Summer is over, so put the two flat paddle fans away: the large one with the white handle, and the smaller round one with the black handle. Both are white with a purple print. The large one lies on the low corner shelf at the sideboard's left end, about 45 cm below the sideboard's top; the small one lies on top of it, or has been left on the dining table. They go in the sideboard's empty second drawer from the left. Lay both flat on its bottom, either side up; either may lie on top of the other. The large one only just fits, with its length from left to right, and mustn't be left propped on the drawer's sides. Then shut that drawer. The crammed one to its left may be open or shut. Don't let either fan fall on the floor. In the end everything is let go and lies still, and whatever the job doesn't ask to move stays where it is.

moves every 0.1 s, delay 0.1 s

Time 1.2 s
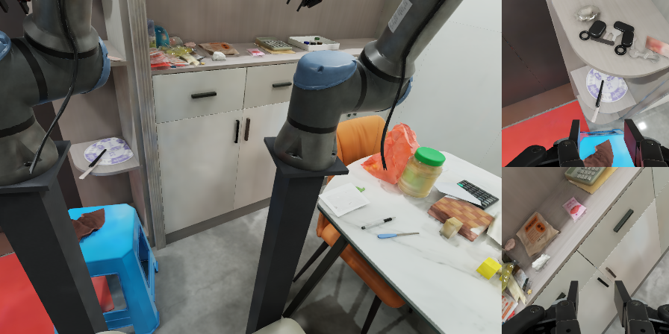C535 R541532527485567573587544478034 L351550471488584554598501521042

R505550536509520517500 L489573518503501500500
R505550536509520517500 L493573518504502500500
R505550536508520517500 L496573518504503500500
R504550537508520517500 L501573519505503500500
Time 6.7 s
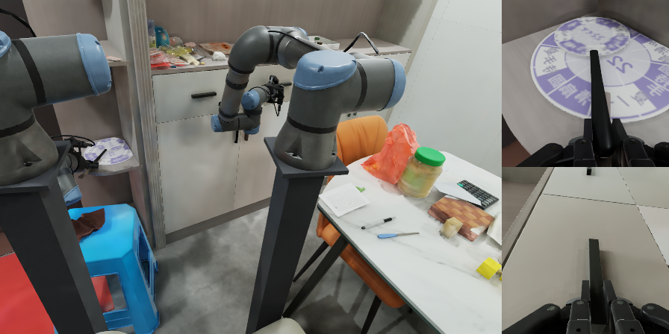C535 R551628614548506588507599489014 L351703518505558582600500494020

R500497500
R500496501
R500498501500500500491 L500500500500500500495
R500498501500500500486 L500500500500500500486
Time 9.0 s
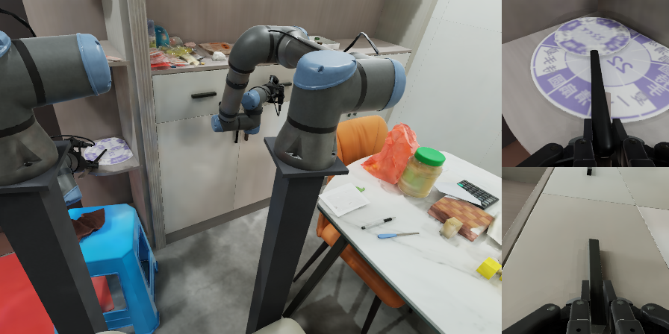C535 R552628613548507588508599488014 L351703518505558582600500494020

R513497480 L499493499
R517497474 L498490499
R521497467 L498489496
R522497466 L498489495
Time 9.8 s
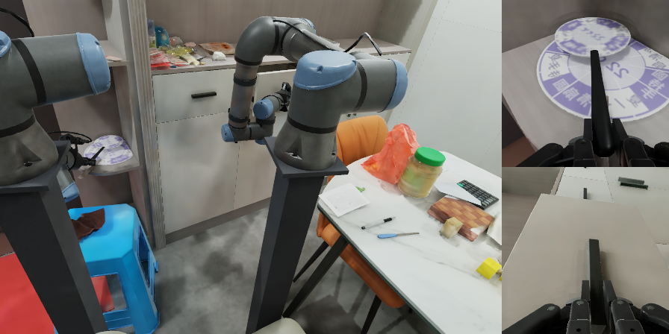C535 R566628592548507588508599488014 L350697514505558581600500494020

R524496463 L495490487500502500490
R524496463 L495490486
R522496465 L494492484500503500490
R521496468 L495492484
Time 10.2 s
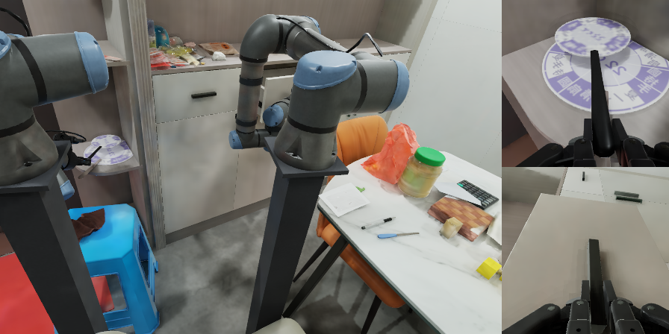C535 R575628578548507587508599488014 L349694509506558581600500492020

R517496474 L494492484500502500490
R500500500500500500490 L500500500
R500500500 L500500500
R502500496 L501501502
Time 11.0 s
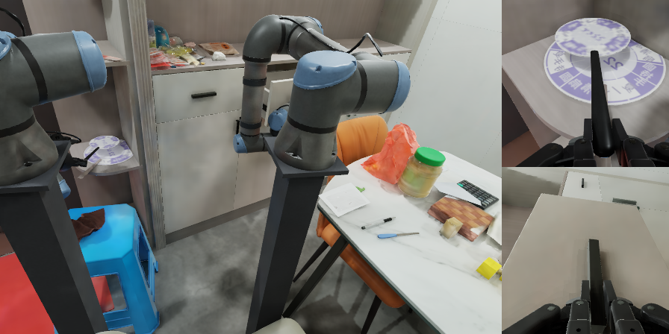C535 R578628573548507587508599487014 L348693505508558581600499490020

R494500507
R496500504
R496500504
hold
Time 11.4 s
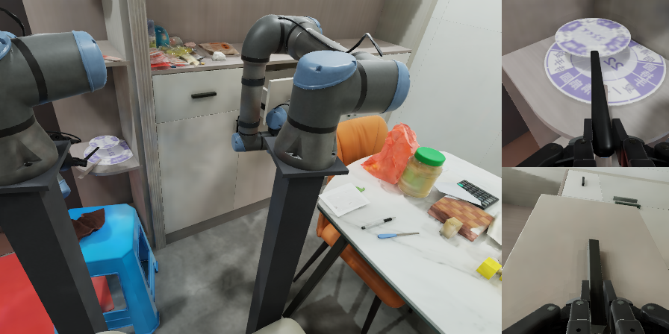C535 R577628575548507587508599488014 L348692505508558581600500490020

hold
R499500499 L500498494
L500496488500503500490
L500496489
R499500499 L499497490500503500490
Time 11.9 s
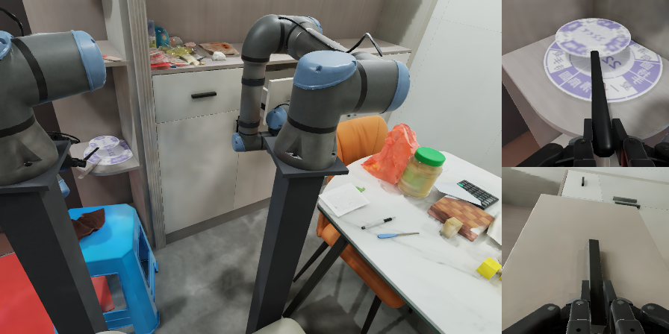C535 R577628575548507587508599487014 L348692503509558581599500489020

L500497488500503500490
R500500498 L500496484500504500490
L500495484500504500490
R500500498 L499495484500504500490
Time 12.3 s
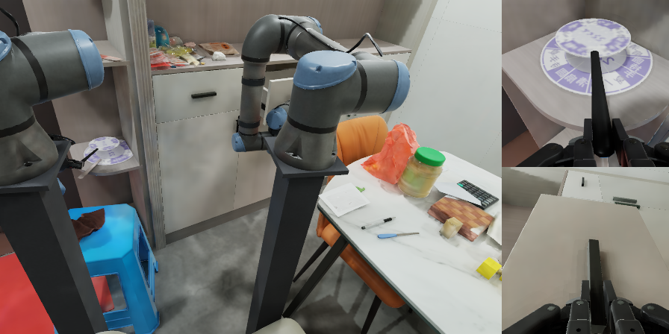C535 R577628574548507587508599487014 L348690498513558581599500484020

L499495485500504499490
R500500498 L500496485500504499490
R500500498 L500496485500504500490
R500500497 L500495484500504500490
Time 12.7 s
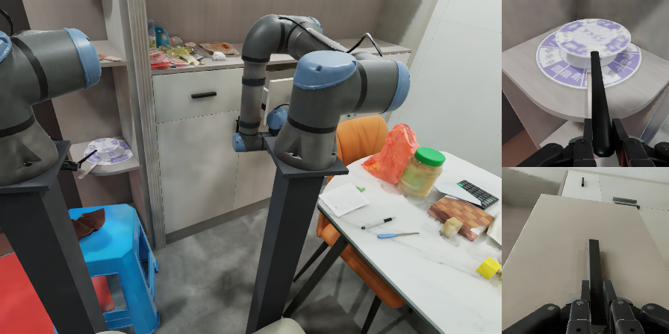C535 R577628574548507587508599487014 L348688493517558580598499479020

R500500498 L499495484501504500490
R500500498 L500495484501504500490
R500501498 L499495484500504500490
R500501498 L500495484500505500490
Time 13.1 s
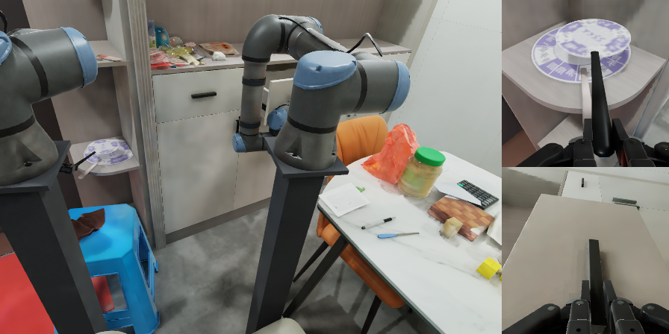C535 R578628574548507587508599487014 L348687488521557579597500475020

R500501498 L499496486500504500490
R500501497 L500496486500504500490
R501501497 L500495486500503499490
R501501497 L500495484500504499490
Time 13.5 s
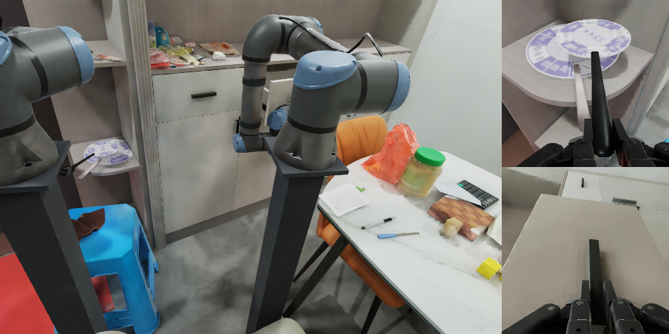C535 R578628573548507587508599487014 L348685482526557578595500469020

R500501497 L500495484501504500490
R501501497 L500495484500504500490
R501501497 L500495484500504500490
R501501497 L499495484500504500490
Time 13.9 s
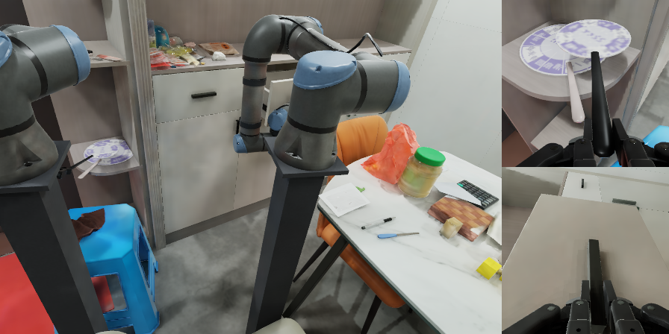C535 R579628572548507587508599487014 L348683476530557577593500464020

R501501497 L499496486500504500490
R501501497 L500496486500504500490
R501501497 L500496485500504500490
R501501497 L500495484500504500490
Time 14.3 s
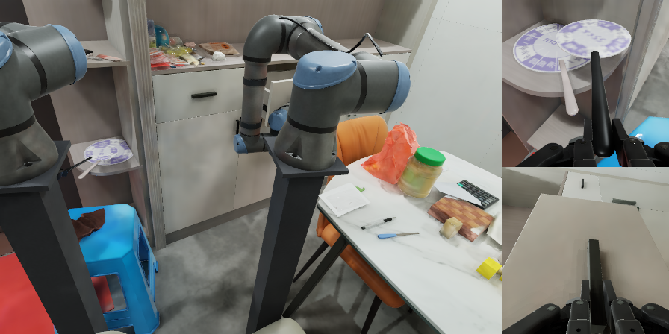C535 R579628572548507587508599487014 L348681471534557575591500459020

R501501497 L500495484500504500490
R501501497 L500495484500504500490
R501501497 L500495483500504500490
R501501497 L500495484500504499490
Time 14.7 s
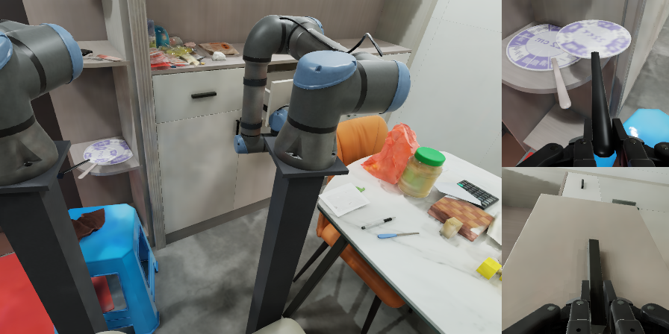C535 R579628571548507587508599487014 L348680465538557573589500454020

R501501497 L500495486500504499490
R501501497 L501495487501504500490
R501501497 L501494486501504500490
R501501496 L502493485500505500490
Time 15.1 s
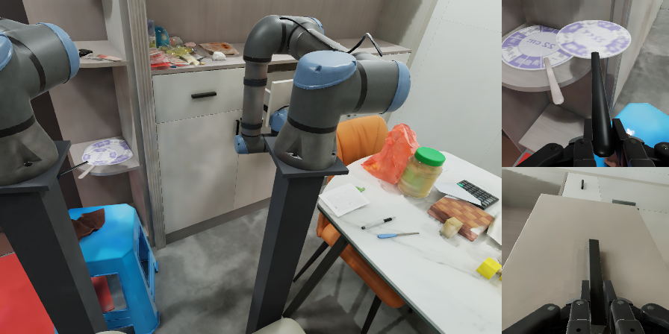C535 R580628571548507587508599487014 L348678460542556571586500450020

R502501496 L501493484500505500490
R501501497 L502493485500505500490
R501501497 L502493484500504500490
R501501497 L502493485500505499490
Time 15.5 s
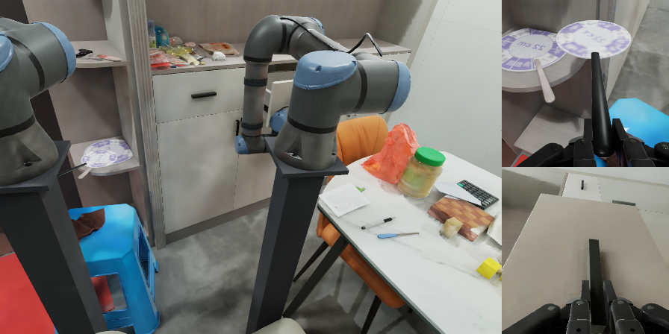C535 R580628570548507587508599487014 L348675455546556569583500444020

R502501496 L504491487500505500490
R501501497 L505489490500506500490
R502501496 L507488491500505500490
R502502496 L507488490500506499490
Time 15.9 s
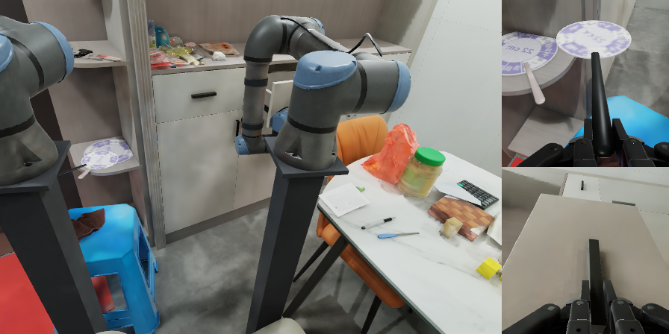C535 R581628569548507587508599487014 L350672450550556565579500439020

R502501496 L507488490500505499490
R501501496 L507487490500506500490
R501502497 L505491493500504500490
R501502497 L506490495500504500490
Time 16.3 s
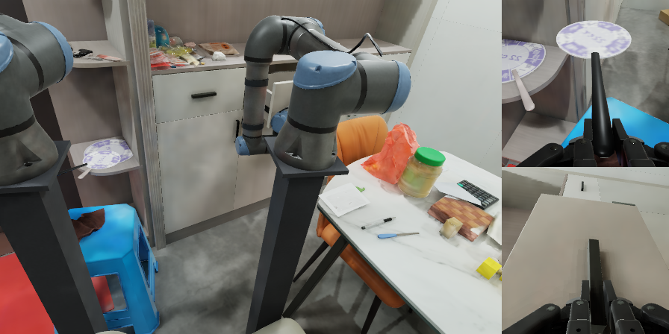C535 R581628568548507587508599488014 L352667447555556562575500433020

R501502498 L507489497500504500490
R501502497 L510486496501505500490
R501502497 L510487496500506500490
R502502496 L510487496500506499490
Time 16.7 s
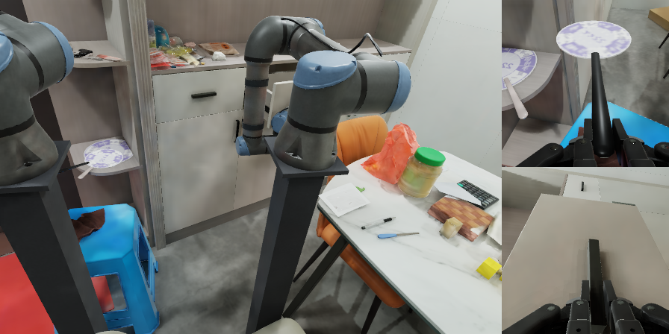C535 R581628568548507587508599488014 L354663446558556559571500429020

R502502496 L509487497500506500490
R502502496 L509487497500505500490
R501502497 L507491497500503500490
R501502497 L506492497500503499490
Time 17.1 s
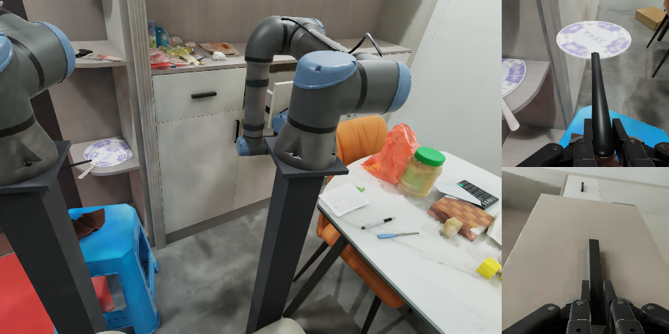C535 R582628567548507587508599488014 L357659444562556554566500425020

R501502497 L506492497500503499490
R501502497 L507491498500504500490
R501502498 L507492498500503500490
R501502498 L506493498500503500490
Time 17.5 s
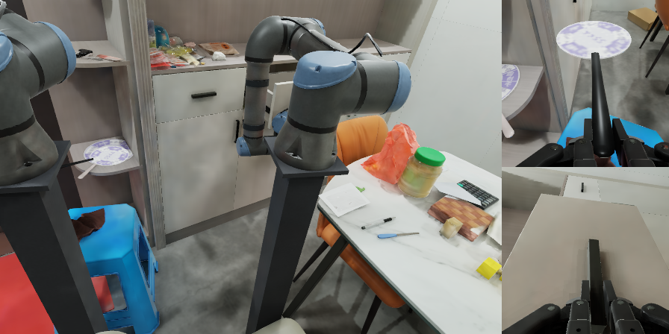C535 R582628567548507587508599488014 L359656444564556552563500422020

R501502497 L505493498
R501502497 L505494498500503500490
R501502498 L505494498
R500502499 L504495498
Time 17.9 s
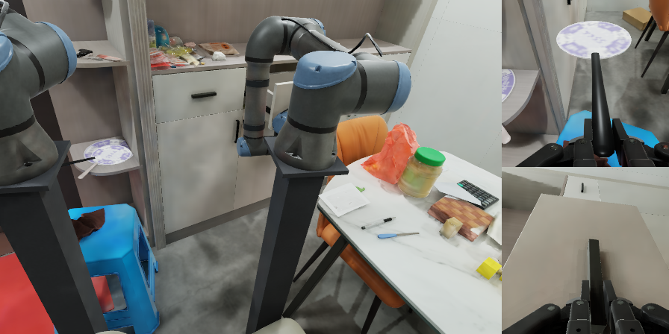C535 R582628567548507587508599488014 L361654443566556550560500420020

R500502498 L503495499500502499490
R500502498 L503496499
R500502498 L503497499
R500502499 L503497499
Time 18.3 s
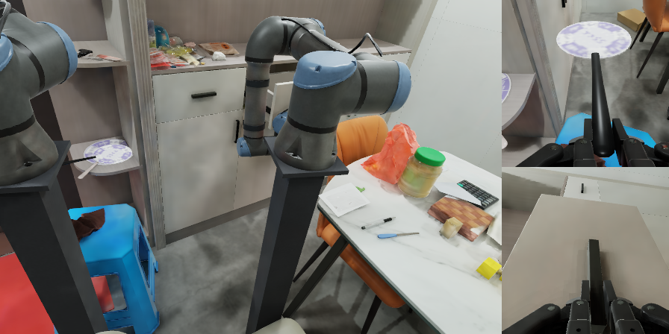C535 R583628566548507587508599488014 L362652443567556548558500419020

L502497499500501500490
L502497499
L502498499
L502498499500501500490
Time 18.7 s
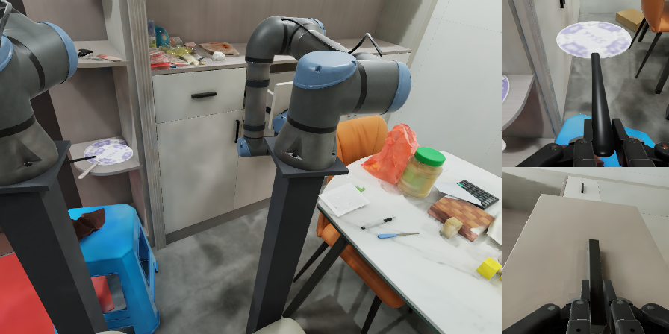C535 R583628566548507587508599488014 L363651442568556548558500418020

L502498499
L503497499500502500490
R500502499 L503497499
R500502499 L503497499
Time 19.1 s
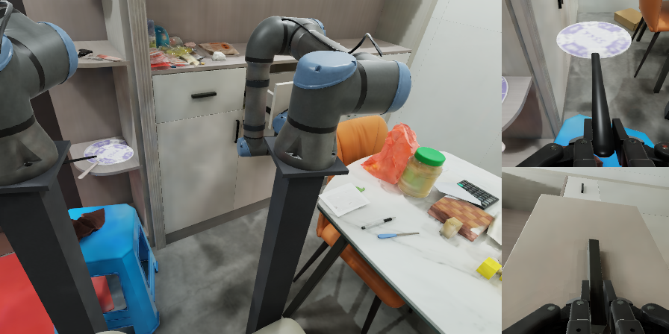C535 R583628566548507587508599488014 L363650442568556547557500418020

R500502499 L502498499
R500502499 L502498499500501500490
R500502498 L502498499
R500502498 L502498500
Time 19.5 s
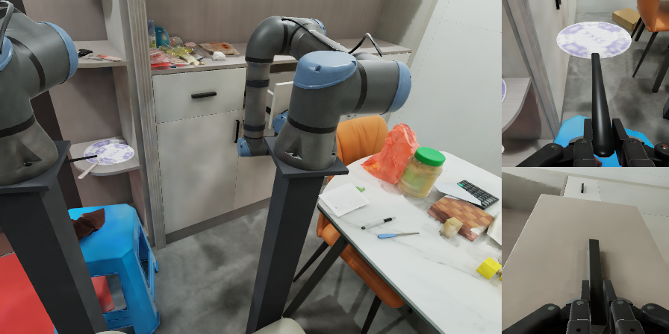C535 R583628566548507587508599488014 L364650442568556546556500417020

R500502499 L502498500
hold
hold
hold
